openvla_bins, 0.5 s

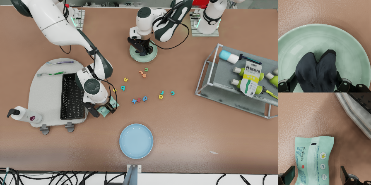R -201 82 1048, 0 32 95, -69 -69 23, 89. L 33 -297 1175, 0 33 95, -70 -67 23, 74. Camera 1035, 1 -33 -95

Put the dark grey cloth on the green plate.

128 128 128 128 128 128 243 128 128 128 128 128 128 113
